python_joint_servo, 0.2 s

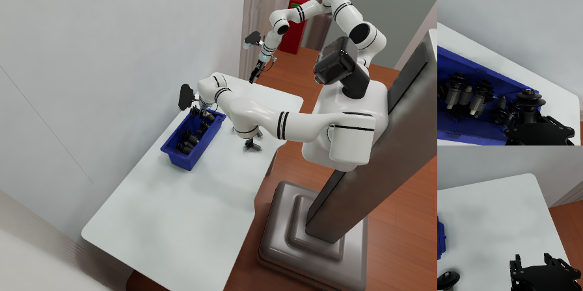R joints 48 49 -146 -92 79 61 56, 387 -368 162, 24 -11 -97, -27 -96 4, 52. L joints -79 -99 133 42 -82 -50 -60, 524 -23 173, 37 -37 -85, 24 -85 48, 26. Camera 127 691 971, 25 -56 -79, -92 -40 0
right.servo_j([0.832, 0.861, -2.540, -1.598, 1.383, 1.058, 0.977])
right.gripper.move(0.052)
left.servo_j([-1.381, -1.719, 2.326, 0.735, -1.428, -0.875, -1.045])
left.gripper.move(0.026)

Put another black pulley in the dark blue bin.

right.gripper.move(0.051)
left.servo_j([-1.376, -1.756, 2.329, 0.677, -1.432, -0.858, -0.963])
left.gripper.move(0.000)
